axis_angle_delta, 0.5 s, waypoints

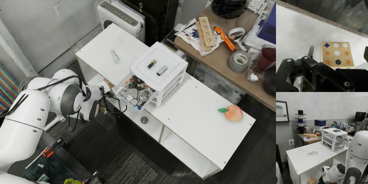R 584 281 37, 45 22 -86, -43 90 1, 88. Camera 215 -326 1333, 35 31 -89, 67 -75 0

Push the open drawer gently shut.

position: -8.2 -3.9 0.8; rotation: -0.47 0.88 0.02 10.6; gripper: 7.9
